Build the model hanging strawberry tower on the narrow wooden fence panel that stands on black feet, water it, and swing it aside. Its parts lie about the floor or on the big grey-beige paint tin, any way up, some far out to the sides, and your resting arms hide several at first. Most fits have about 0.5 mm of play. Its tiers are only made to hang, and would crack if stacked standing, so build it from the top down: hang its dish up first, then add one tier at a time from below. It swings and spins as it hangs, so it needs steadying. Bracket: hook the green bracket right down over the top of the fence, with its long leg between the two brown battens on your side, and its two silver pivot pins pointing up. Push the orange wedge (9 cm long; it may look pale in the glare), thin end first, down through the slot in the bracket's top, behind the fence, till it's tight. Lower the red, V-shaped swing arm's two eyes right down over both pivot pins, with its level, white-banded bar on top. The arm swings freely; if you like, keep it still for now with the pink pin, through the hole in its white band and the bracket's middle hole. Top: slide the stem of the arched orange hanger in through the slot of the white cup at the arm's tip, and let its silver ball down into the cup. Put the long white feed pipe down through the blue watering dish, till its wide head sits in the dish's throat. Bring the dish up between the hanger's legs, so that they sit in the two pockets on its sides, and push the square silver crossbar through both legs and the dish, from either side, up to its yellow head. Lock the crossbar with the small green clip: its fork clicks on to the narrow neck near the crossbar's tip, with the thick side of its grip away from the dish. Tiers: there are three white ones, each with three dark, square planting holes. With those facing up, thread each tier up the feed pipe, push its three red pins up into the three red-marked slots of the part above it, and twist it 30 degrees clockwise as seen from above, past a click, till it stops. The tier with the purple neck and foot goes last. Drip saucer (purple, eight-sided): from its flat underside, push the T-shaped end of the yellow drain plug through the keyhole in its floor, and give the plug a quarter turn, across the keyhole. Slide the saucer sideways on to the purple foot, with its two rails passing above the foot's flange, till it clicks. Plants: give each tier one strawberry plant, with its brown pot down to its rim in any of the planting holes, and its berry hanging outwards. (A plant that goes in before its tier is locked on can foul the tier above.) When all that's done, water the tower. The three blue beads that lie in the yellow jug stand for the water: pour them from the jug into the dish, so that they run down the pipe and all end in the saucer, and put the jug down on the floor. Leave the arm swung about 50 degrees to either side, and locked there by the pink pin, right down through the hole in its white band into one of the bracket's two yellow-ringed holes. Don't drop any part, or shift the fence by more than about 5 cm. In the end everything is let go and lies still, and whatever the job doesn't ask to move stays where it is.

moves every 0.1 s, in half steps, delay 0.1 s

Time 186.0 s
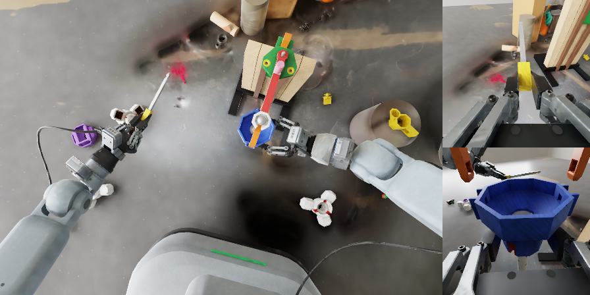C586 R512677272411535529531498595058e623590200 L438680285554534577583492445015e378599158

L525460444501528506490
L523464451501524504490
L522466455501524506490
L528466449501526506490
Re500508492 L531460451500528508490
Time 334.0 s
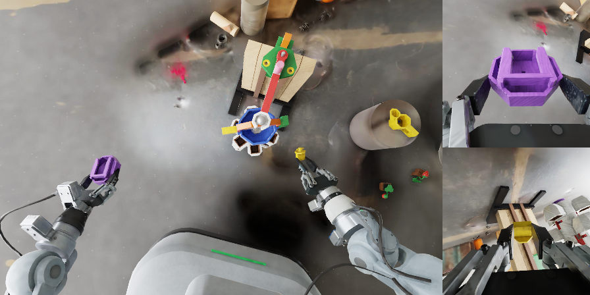C586 R550697254464561570407470479025e633588166 L406685246513569572596473509084e403583116

R458484434496494507490 L573470477491512490490
R457484437496496507490 L573474477491510490490
R455482435496496509490 L573474479491512490490
R456484435496496509490e501498473 L575476479491512490490
R459484436496496507490e499500473 L576478481491512490490
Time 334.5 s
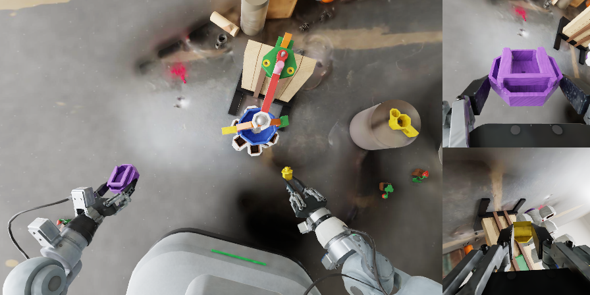C586 R538692238456560567411462476025e634586162 L424678239526573563594465502084e401575115

R456482439496496509490 L578478482491512488490
R456480441496496509490 L577478485491512488490
R454480440496496509490 L577482485489510490490
R450478443494494510490 L579484486489510490490e462490528
R450478443495494512490 L580482490493512487490e450490538
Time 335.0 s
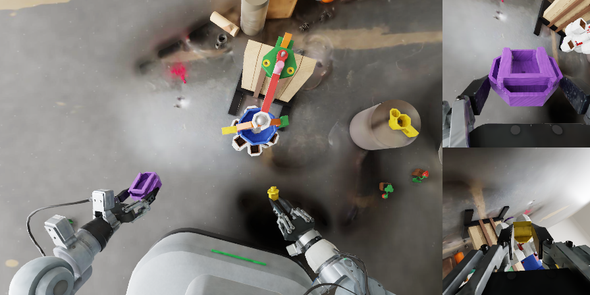C586 R527687224449558564415455473025e634587158 L442675234538576553590456498084e397573117

R451474469495494512490 L579486486491514488490
R450472492495494512490 L577490486489512488490
R450464513497494513490 L580486492491512490490e455514549
R472478511498496509490 L581488494493512489490e444514564
R491492504e498502492 L583490493491514488490
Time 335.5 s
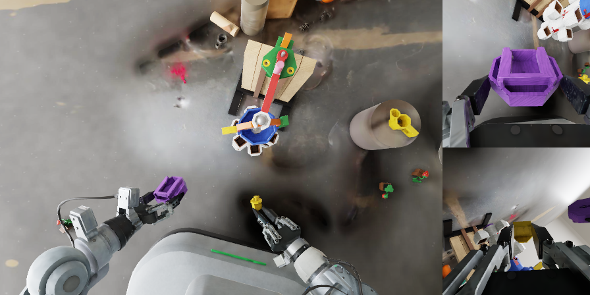C586 R515680220440555558422445471025e633588158 L461672231550576541585448494084e387575127

Re499502490 L579492494491512488490
R501502498 L580492498491512488490e461542572
L582494498491512488490e455540590
R501502498 L578498499491514488490
R501502498 L577502501489512488490
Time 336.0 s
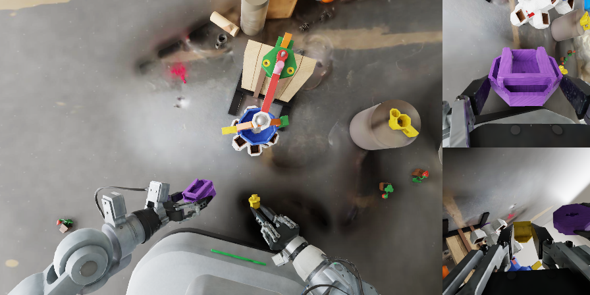C586 R514679220439554558422444471025e633588157 L480672230561574528578439491084e377585145

R503502497 L576506505491512488490e485560588
R501502498 L576504505491512488490e486552599
L571512504489514490490
L570510507489514488490
L561508511491510488490e510548572
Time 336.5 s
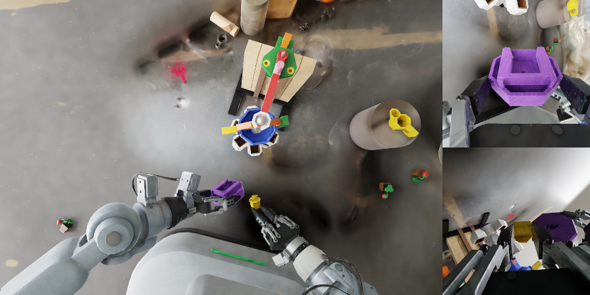C586 R514680220439554558422444471025e633588157 L499673230571569513571430490084e377600163

L546508509494508491490e498524573
L534510506494510493490
L530508505494510491490
L525506508494508493490e499508554
L520506505495506495490e491496560
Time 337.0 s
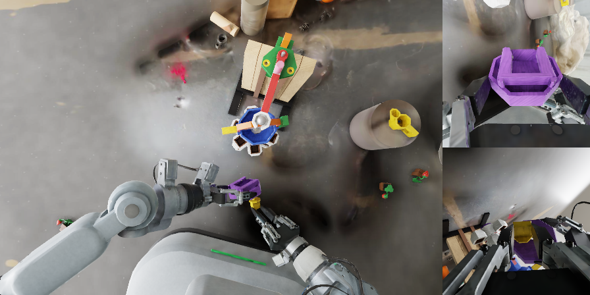C586 R514680220439555558422444471025e633588157 L509675232577564503564424490084e379609176

L516506504497506497490
L515504502495504495490
L515502502495504495490e498496542
L515502502497504497490e494490551
L511504501498504499490
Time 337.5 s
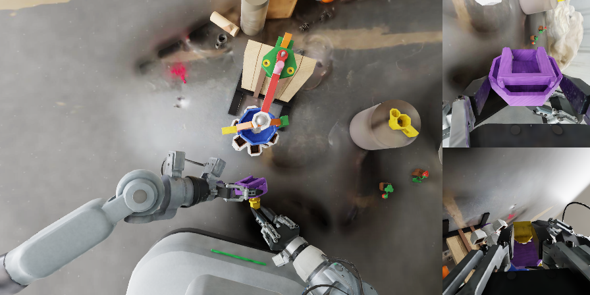C586 R514680220439555558422444471025e633588157 L513676232579561498560421492084e379609186

L508502500
Le497496513
Le497494511
hold
hold
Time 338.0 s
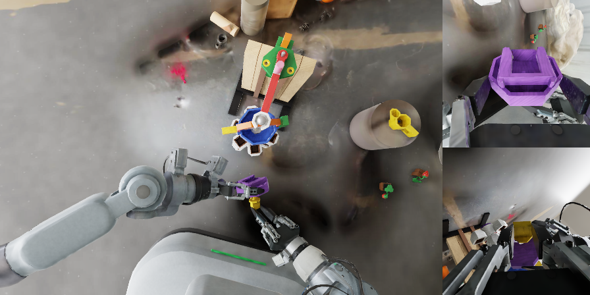C586 R514680220439555558422444471025e633588157 L514677233580560496560420492084e378608191

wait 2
R501500504
R502498510498498499490
R502498514
R501492518
R498494515
R496492516
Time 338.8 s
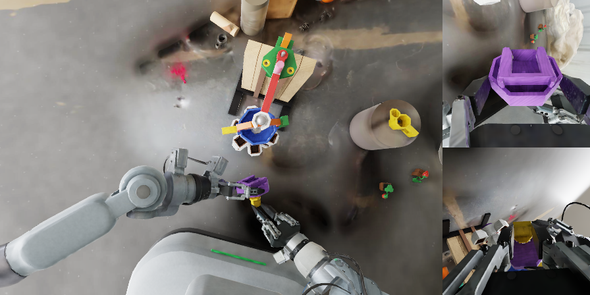C586 R515680222440556557422445471025e633588158 L514677233580560496560420491084e378608191

R496492516
R498492515
R498492515
R496492517
R498494515
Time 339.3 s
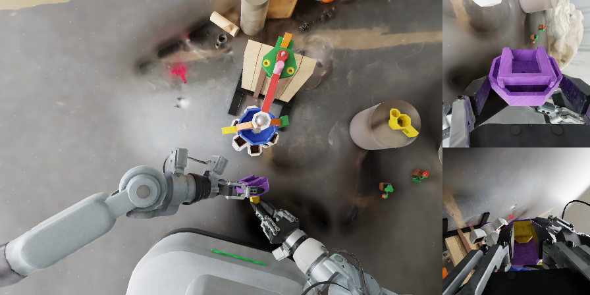C586 R514679224439556556422445471025e633588159 L514677233580560496560420491084e378608191

R500496508
R501498504
R501498504
R501498504
R500498502
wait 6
R500498502498498509490 L500498498502502493490
R500498502496496517490 L500498498503504489490
R500500502495494522490 L500502498500504485490e488478524
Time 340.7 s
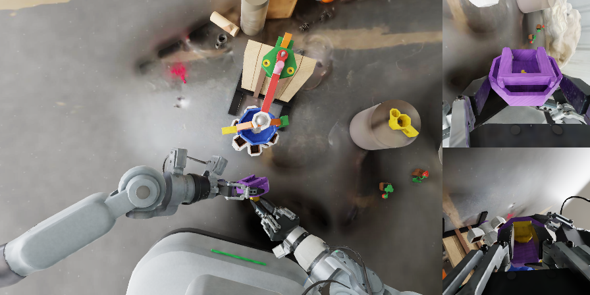C586 R514678225436554556425441471025e633588159 L514676233581558496557419489084e378607191

R500502502496492524490 L500502500502504483490e488476532
R500502502496492526490 L500504498504506483490
R500502502494492526490 L500504498502504483490
R500502502495492528490 L500504500501504481490
R500504502495492530490 L500504500503506479490e502498522
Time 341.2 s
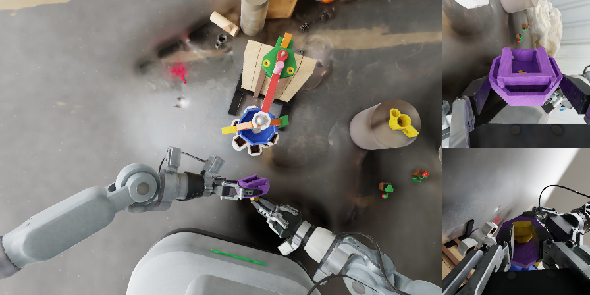C586 R514678225423541549441425470025e634587159 L514676233589546494545412485084e376604195

R500506500493492531490 L498506499503506479490e503498526
R498504500494492533490 L498506499503506481490
R500506502494492533490 L500508498503504481490
R500506502493492531490 L500508500503504481490
R499506502495492528490 L498508499503506481490e515516517
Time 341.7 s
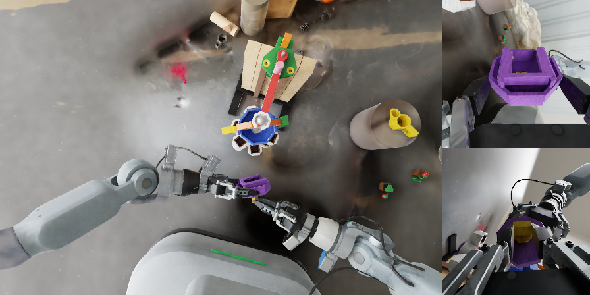C586 R514677225410516541470409471026e630595164 L514675233596526490524405480084e378607198

R499506502495492528490 L498508500504506483490e516516521
R499506502494492526490 L498508499502504485490
R500506502494494524490 L500508500502504485490
R500506502493496522490 L500508500502504485490
R500506502495496520490 L500508500503504487490
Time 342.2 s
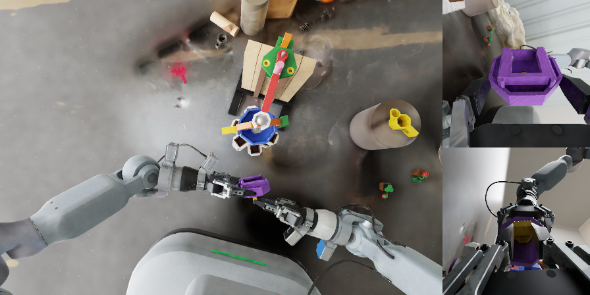C586 R513677225406495534496403474026e625604169 L514675233599510486507403476084e382611201

R499506502497498511490 L498508499500502494490
R499506502 L498508500
L500504500
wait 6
R498500500500500500522
R498500500500500500522
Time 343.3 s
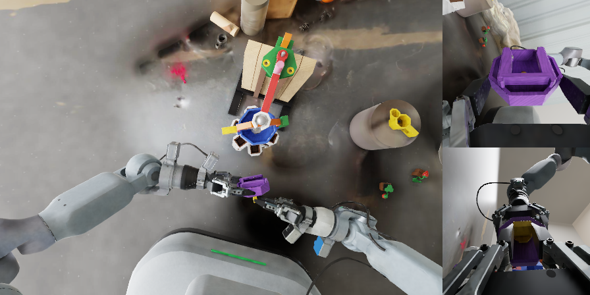C586 R513678225406489533502403476026e622608170 L514675233599506485502403476084e384614201

R500500500500500500519
R501502498500498500506 L499500502
L499500502
L499500502
R501502498 L499500502
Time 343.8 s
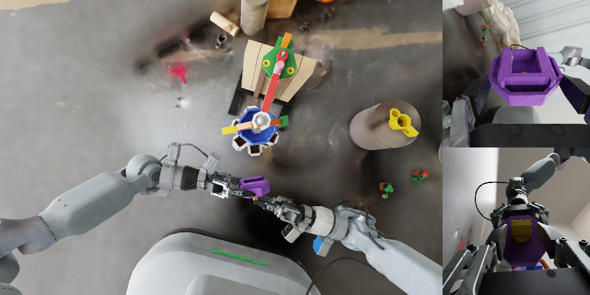C586 R513677226406489533503403476046e622609171 L515676232599506485502403476084e385614201

R528506489 L499500502
R555508480
R572516475
R569516472
R544506485481504499520 L487506491516498506490
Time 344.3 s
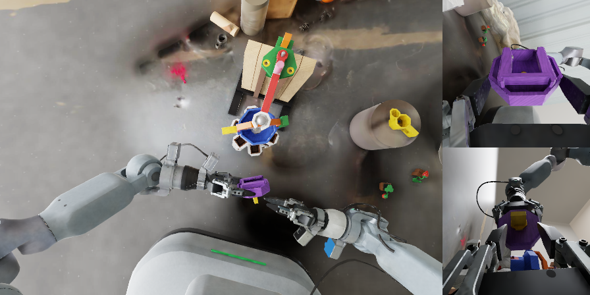C586 R523677223406488532504403475046e624606169 L515676232599506485502403476084e384613201

R521498501465508501520 L477512481532496510490
R508480508462510506514 L468516471535496509490
R508476515463508507500 L465518470535496509490
R511476520462508506500 L461528477536496511490
R512476524462508506500 L462532487535496509490
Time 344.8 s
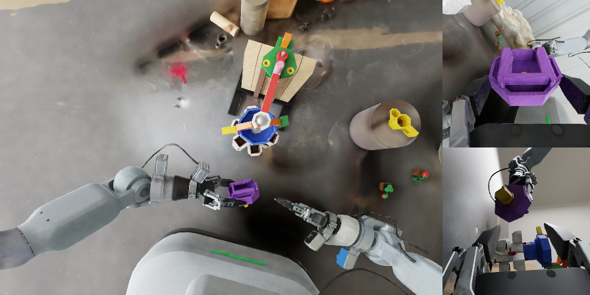C586 R529676225409496541505400501065e628599165 L508680229598517491511413452084e378607198

R514478523462508506500 L463538499535496509490
R515482527464508505500 L461544508536494511490
R516484529464508505500 L462548522536494511490
R514488530464508505500 L464552528534494512490
R514492530464508505500 L469552541532494510490
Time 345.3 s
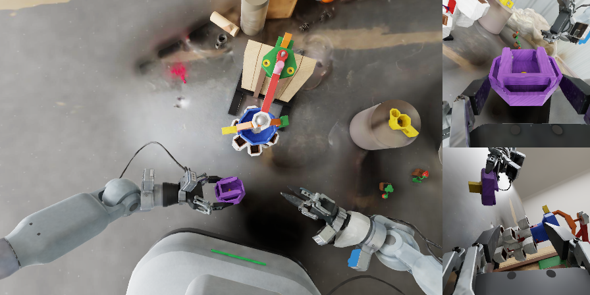C586 R533673233413509549512408538065e632590162 L498691230596528504521438424084e375603194

R516494529464508505500 L474552544532496510490
R516498531464508505500 L478550553531494509490
R516502531464508505500 L482546558529494509490
R514508530462508506500 L486546559527496510490
R513512528462508504500 L489542563525496508490
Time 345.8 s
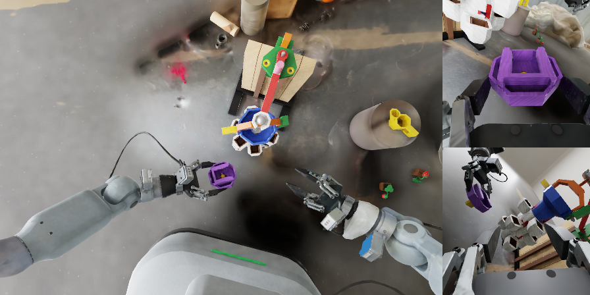C586 R538673242417522551521428566065e634585162 L492703241593533516528463411084e378608193

R511516528464506503500 L494542566525494508490
R513518528464506505500 L496540565525494508490e532540496
R512526530464508505500 L504536565525496508490e536542495
R512532530462508504500 L508532570524494506490
R508536531462508504500 L521522567524494506490
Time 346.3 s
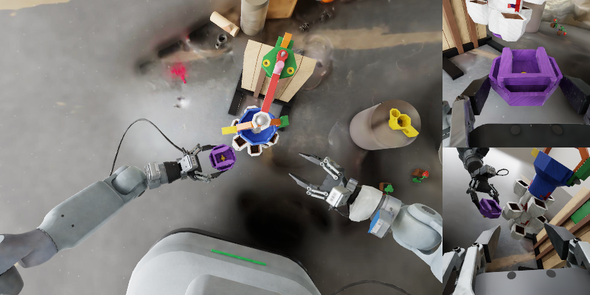C586 R541678250419535548531456584065e635583166 L492713256590534526533486407084e386617193

R508536531466508503500 L530516560525496508490
R506526515480504501500e494516508 L523506535516498504490
R502528516480504501500e492520508 L510502514
R499536519472506503500
R497530519478504502500 Le505506488
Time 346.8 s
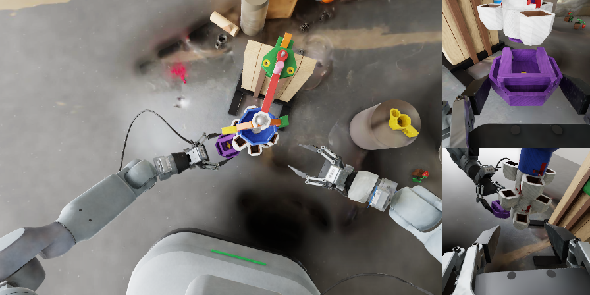C586 R541686256420544542537481591065e633587172 L497715266588533533535500406084e391622195

R498522517484504500500 Le505506486
R495520512486504502500
R492516508490502501500
R495514505492502500500
R496512507492502500500
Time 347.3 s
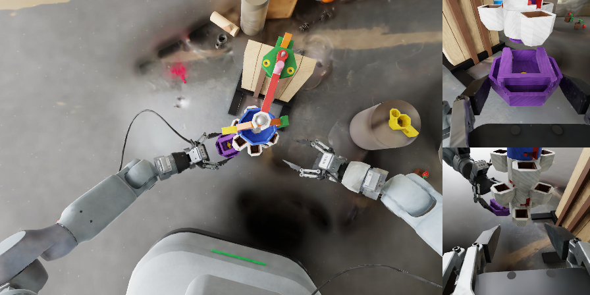C586 R539691260421548538540494591065e631590177 L497715266588533533535500406084e392623193

R493514506492502500500
R494512508492502500500
R497510505492500500500
R500506502 Le503504489
R502504501 Le503504489
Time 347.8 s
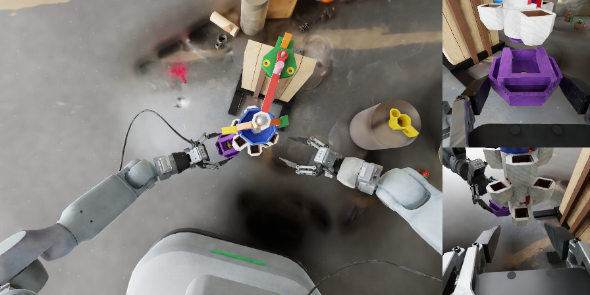C586 R537693261421550536541500591065e630592179 L497715266588533533535500406084e392623193

hold
hold
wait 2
R482516509
R465528517
R468522510
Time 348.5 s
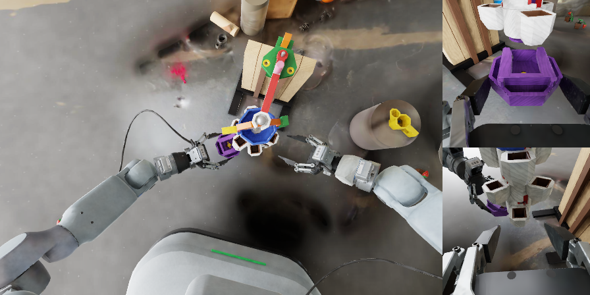C586 R535695263421550536541500591065e629593181 L497715266588533533535500406083e393624192

R477522506
R477522508
R472520505
R480518503
R484518502
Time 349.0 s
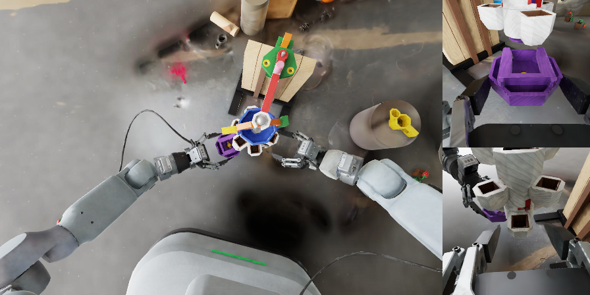C586 R528699266421550536541500591065e625598186 L497715266588533533535500406083e393624192

R486514502
R490514501
R490512501
R490512501
R491510498
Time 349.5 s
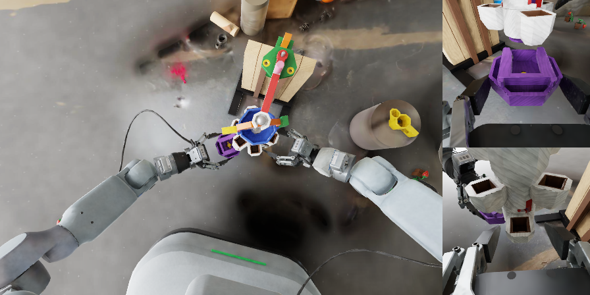C586 R524701268421550536541500591065e622601188 L497715266588533533535500406083e393624192

R495508497
R497508497
R497506497500500500460
R499506496500500500460
R499504494500500500460
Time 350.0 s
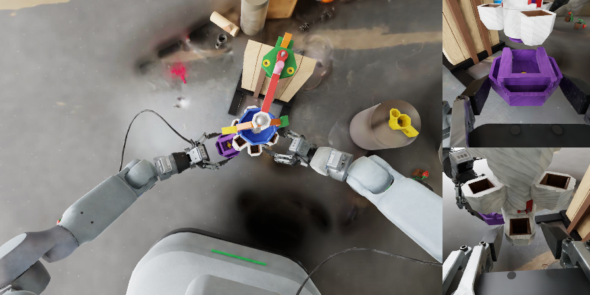C586 R523702268421550536541500591055e622602189 L497715266588533533535500406083e393624192

R499504494500500500460
R499504494500500500460
R499504494498500500460
R499502494
R499502494
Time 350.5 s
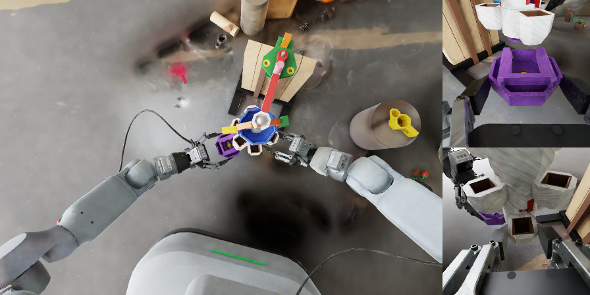C586 R523702268421550536542500591041e621602189 L497715266588533533535500406083e393624192

R500504494
R501504496
R499502496
R499502496
R501504496
R501504496
R501502496
R499502496
R499504496
R501504496
R501502496
R501502496 L510496506500496502490
R499504496 L519494512501494504490
R501504496 L530488511
R501502496 L532490510
R501502496 L526494512
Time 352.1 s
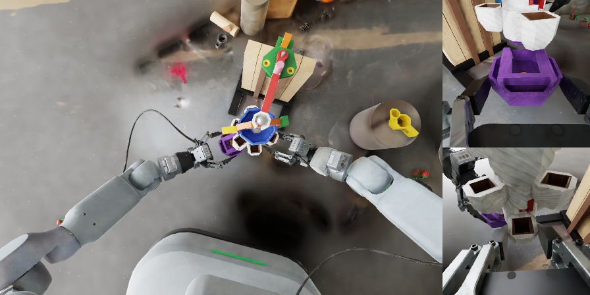C586 R523702268421550536542500591041e621602189 L500715267587535535538501407083e393624192

R501502496 L521496509
R501504496 L518498508
R501504496 L517498508
R501502496 L517498508
R501502496 L515500509
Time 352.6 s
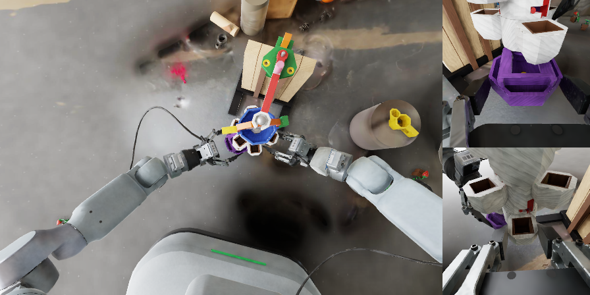C586 R523702268421550536542500591041e621602189 L504715269587535535538501407083e396626193

R501502496 L512500505
R501504496 L509500504
R501504496 L512500505
R499502496 L512500505
R499502496 L507500502
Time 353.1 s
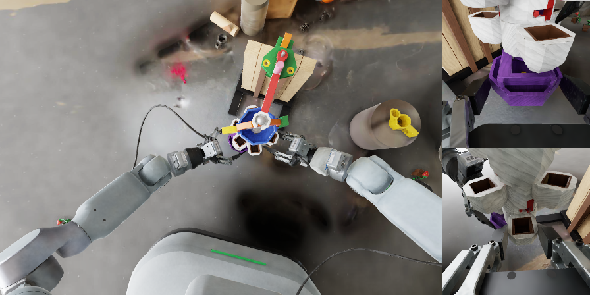C586 R523702268421550536542500591041e621602189 L507715271587535536538501407083e397627194

R499502496
R501502496
R501502496
R500502498
hold
R500502498
R500502498
R500502498
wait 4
L507500502
L512500505
L516500504
L514500505
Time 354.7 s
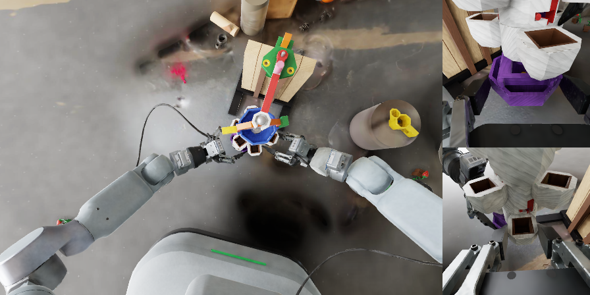C586 R523702268421550536542500591041e621602189 L510715271587535536538501407083e399628194

L514500507
L514500507
L516500506
L516500506
L511500503
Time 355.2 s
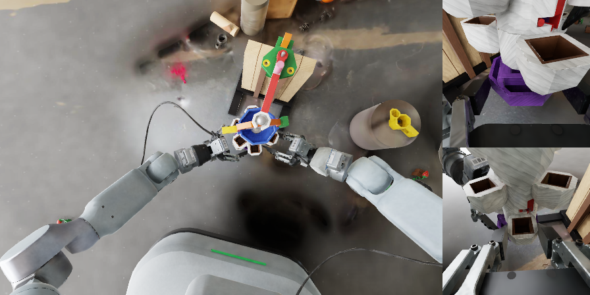C586 R523702268421550536542500591040e621602189 L513715273587535536538501407083e401629195

L511500503
L513500503
L511500503
L504500501
R499502496
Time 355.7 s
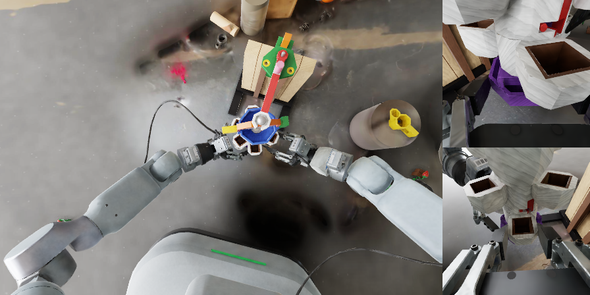C586 R524702269421550536542500591040e621602189 L515715274587535536538501407083e402630196

R499502496
R497502497
R497502497
R497502497
R497502497
R497500497
R497500497
R497502497
R497502497
R497500495
R497500495
R500500498
R500500500
R498500500500500500522
R498500500500500500522
R498500500500500500519
R500492506502500501506 L496500501
R500492508
